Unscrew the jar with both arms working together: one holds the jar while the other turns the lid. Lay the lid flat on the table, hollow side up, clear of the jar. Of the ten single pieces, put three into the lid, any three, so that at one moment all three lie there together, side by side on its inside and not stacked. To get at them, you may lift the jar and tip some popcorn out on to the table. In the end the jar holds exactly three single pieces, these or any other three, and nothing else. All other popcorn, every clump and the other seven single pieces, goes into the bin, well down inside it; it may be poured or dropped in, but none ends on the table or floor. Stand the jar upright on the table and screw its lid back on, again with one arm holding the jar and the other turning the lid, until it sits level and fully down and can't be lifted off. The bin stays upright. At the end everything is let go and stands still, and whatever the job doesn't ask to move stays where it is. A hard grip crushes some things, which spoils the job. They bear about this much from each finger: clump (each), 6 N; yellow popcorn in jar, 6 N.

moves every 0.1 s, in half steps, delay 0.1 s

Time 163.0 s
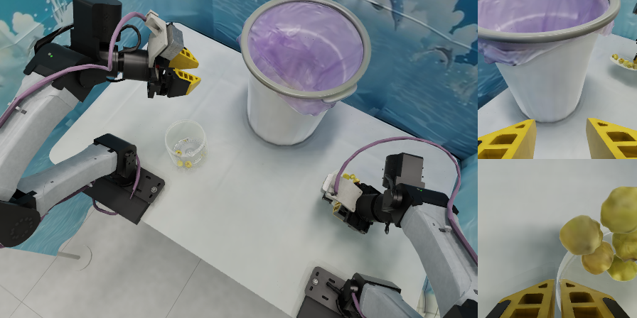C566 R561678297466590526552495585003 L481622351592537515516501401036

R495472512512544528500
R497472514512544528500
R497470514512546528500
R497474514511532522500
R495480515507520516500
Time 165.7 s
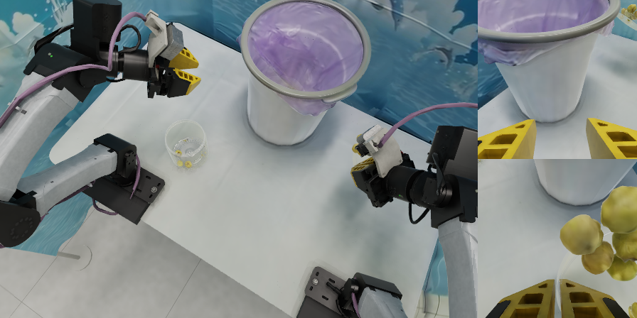C566 R561638310464577552581497559003 L481622351592537515516501401036

R490402518489512502500
R480404521489514502500
R468408528490514503500
R462414534492514502500
R455422541493516504500
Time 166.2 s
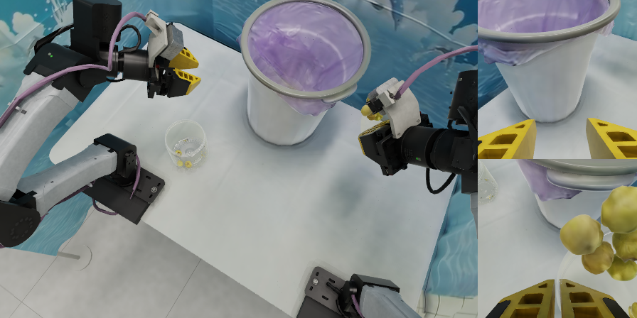C566 R555616317464576554583499556003 L481622351592537515516501401036

R448430545493516504500
R442436551493518504500
R439438555496518505500
R440440559498518504500
R440442564498518504500
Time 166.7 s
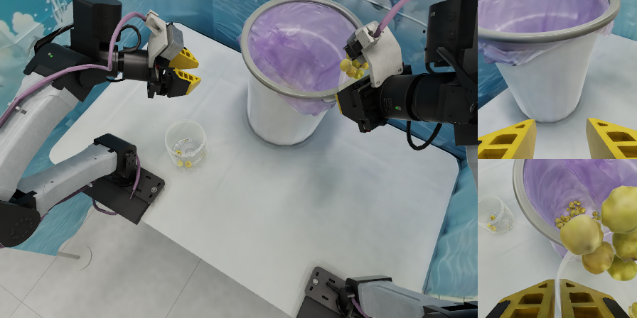C566 R540601328462574555584503554003 L481622351592537515516501401036

R448458568501518502500
R457476572503516501500
R470492562502516499500
R476498573506514499500
R475504580511510498500
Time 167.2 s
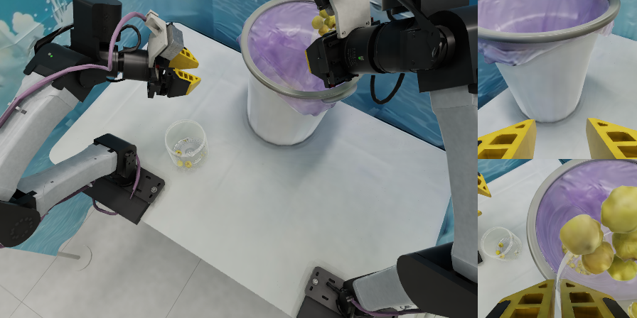C566 R529595340462573557587506550003 L481622351592537515516501401036

R476506582512508497500
R474504593518506499500
R472500598523506500500
R475496594526506501500
R481486581535506507500
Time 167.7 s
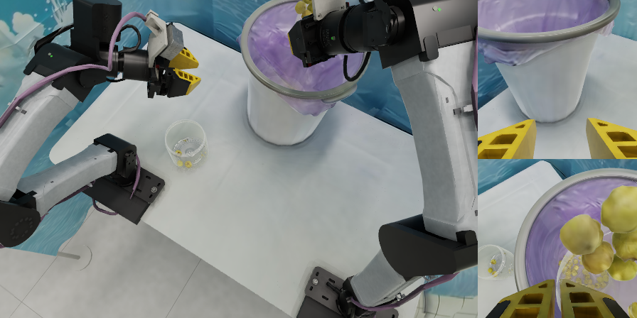C566 R524599354463570561588504548003 L481622351592537515516501401036

R485480572543506514500
R491472559550504517500
R496442549560504523500
R496410544569504526500
R498400540570504528500
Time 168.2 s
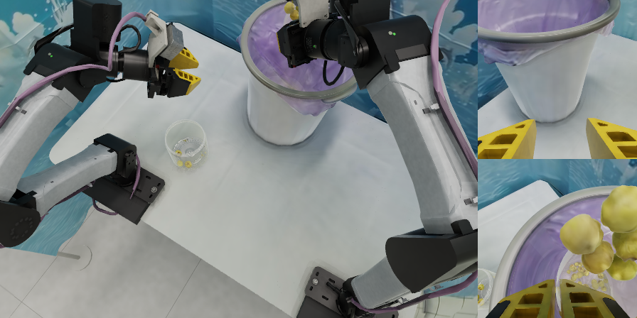C566 R521606362458557571587504548003 L481622351592537515516501401036

R499402542570504528500
R501412541567504527500
R503416536566504528500
R505412527564504529500
R509398515566506528500
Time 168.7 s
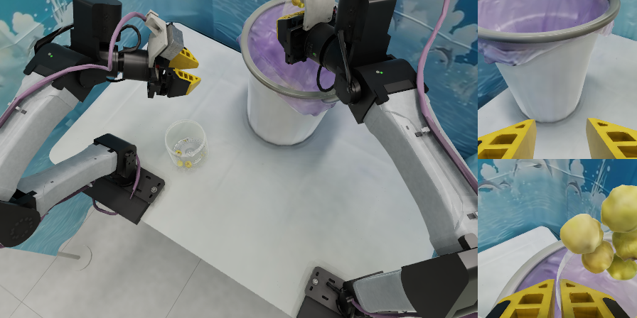C566 R521602368452528583587503549003 L481622351592537515516501401036

R512386505568506529500
R515380494568506529500
R518378487567506530500
R520382483565506531500
R523386480564506529500
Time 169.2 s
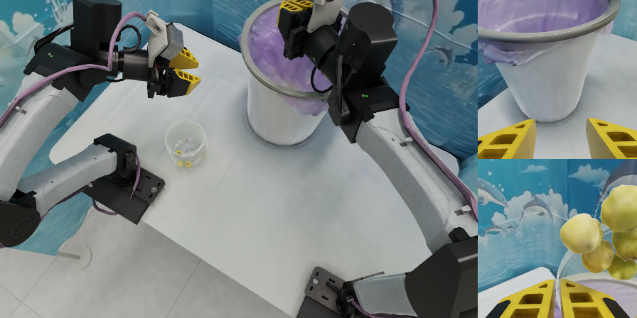C566 R521593369451496587587502549003 L481622351592537515516501401036

R522390475564506529500
R522396475562506530500
R523404477560506530500
R521420481557506529500
R520450490539506523500
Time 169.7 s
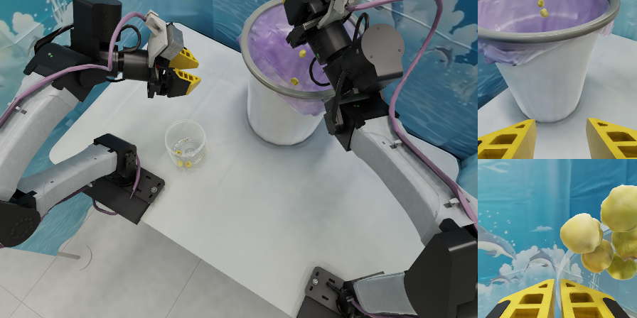C566 R522577365453461579586499550003 L481622351592537515516501401036

R519470496524508516500
R517482497514508512500
R516488500508508509500
R514496503505508509500
R514502508501508506500
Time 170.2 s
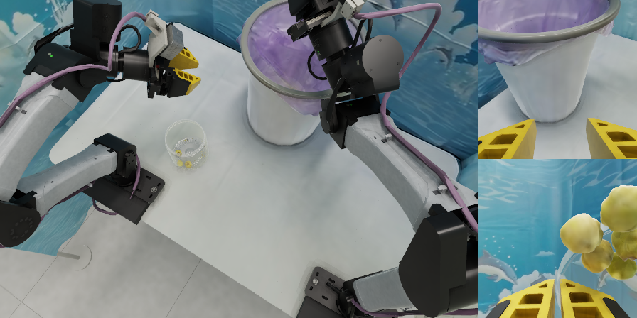C566 R523573364456450575587498550003 L481622351592537515516501401036

R511506507500506504500
R507508508
R504508507
R502504503
hold
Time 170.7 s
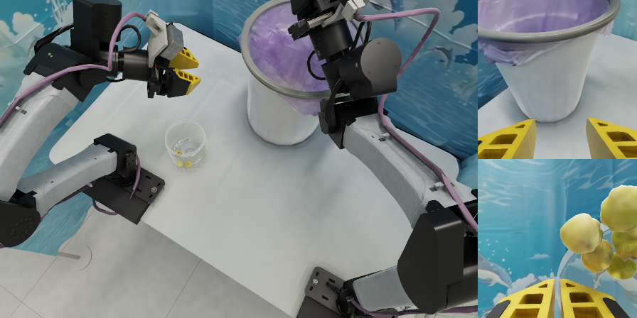C566 R524574365459449576588500548003 L481622351592537515516501401036

hold
hold
R506500506503508486500
R511502514507516473500
R515504521511522461500
R513506525514522452500
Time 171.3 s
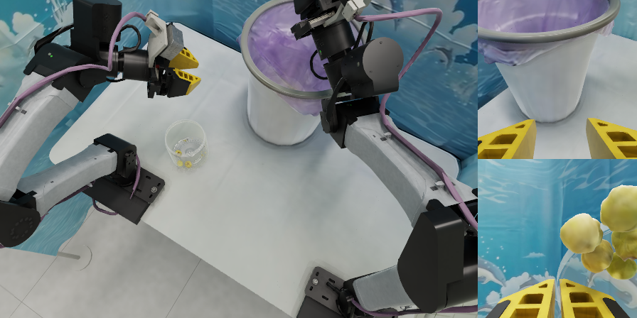C566 R527574366460451577590493542003 L481622351592537515516501401036

R510502524513522448500
R506496522515522447500
R507492519517524446500
R506494522516524444500
R507498524516524444500
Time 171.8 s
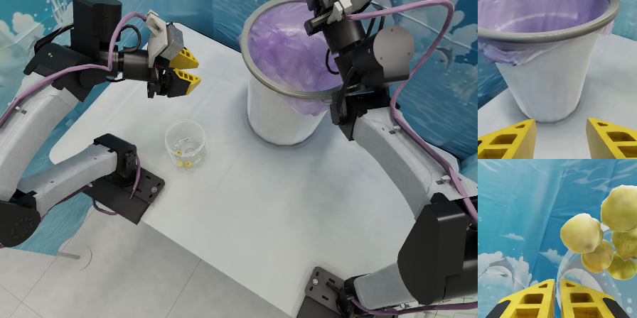C566 R530576371458456580589464527003 L481622351592537515516501401036

R508500525516524444500
R508500525516524444500
R509500523516524444500
R508498521516522444500
R510498520516522444500
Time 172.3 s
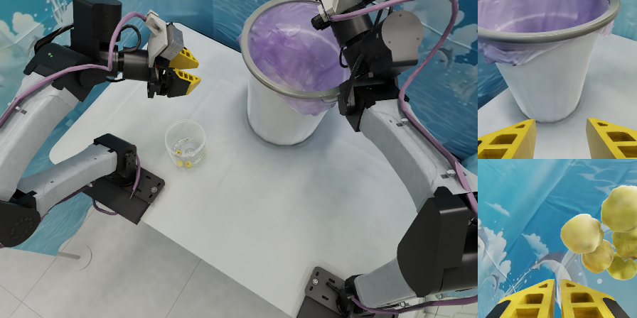C566 R534577375458462583577437510003 L481622351592537515516501401036

R509498518516520444500
R509500518516520444500
R509500515517518443500
R508498514517518443500
R506498510517516443500
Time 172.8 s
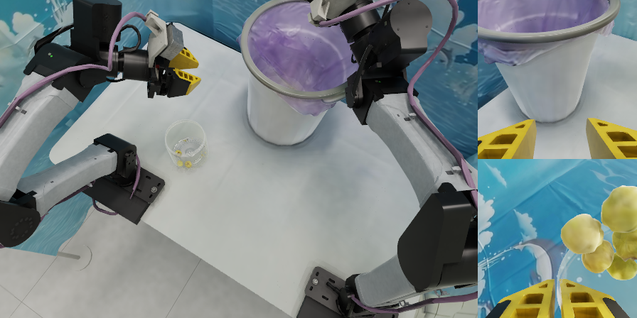C566 R537579378458468585554416495003 L481622351592537515516501401036

R505496509517516443500
R507496508517514443500
R507496508519514442500
R507496508518514440500
R507498508518514440500
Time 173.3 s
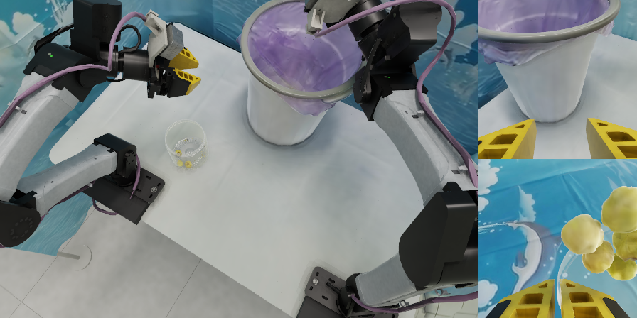C566 R540581380457474587524404483003 L481622351592537515516501401036

R506498506516514441500
R507498508517514443500
R507496508517514443500
R507494508519512442500
R509494507519512442500
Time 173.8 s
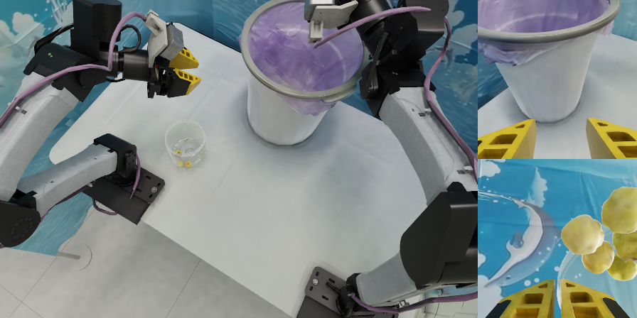C566 R543583382458480589491404474003 L481622351592537515516501401036

R509494507519514442500
R503494505514508457500
R498490501509504472500
R497486499507502484500
R497482499506500490500
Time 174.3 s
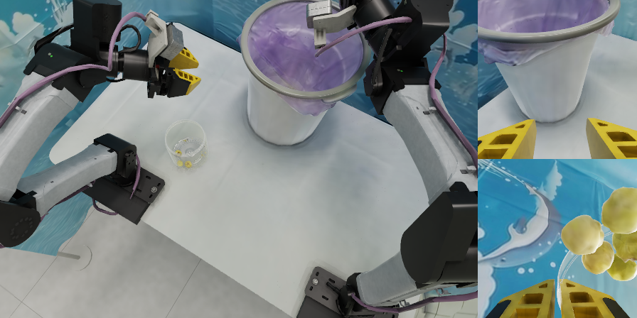C566 R544584382459484590468410470003 L481622351592537515516501401036

R497480499505500492500
R497480499506498494500
R496482498505498497500
R497492499
hold
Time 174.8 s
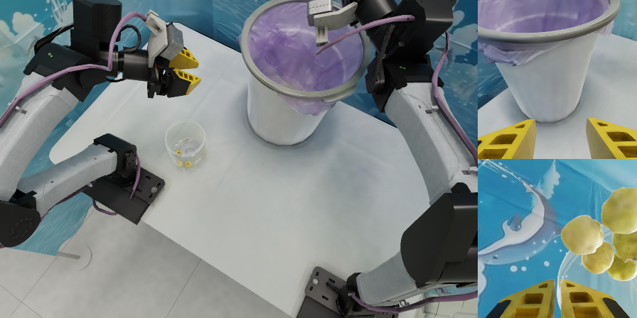C566 R544582382458483589466412468003 L481622351592537515516501401036

hold
hold
hold
hold
L506458506499506494495
L509416511500510488495
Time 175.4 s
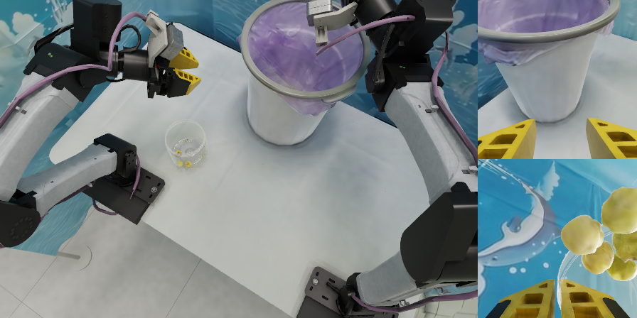C566 R544582382458483589466412467003 L481621351592537515516501401035

L515378514500516481492
L515368514501518478492
L526378517498520478492
L537386522496522477492
L556404539494522478492
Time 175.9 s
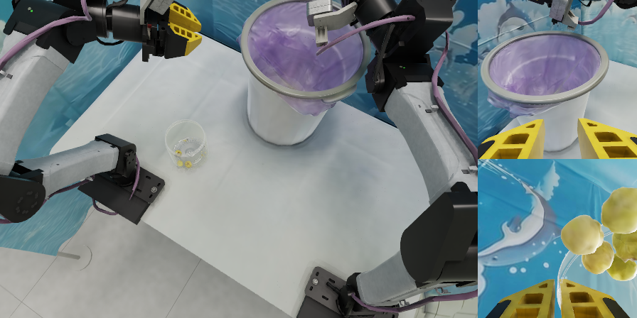C566 R544582382458483589466412467003 L485596356596525508507502400021

L569412554496520477492
L575430556498518478492
L572438555501514478494
L563446551502512480495
L565442543507510480495
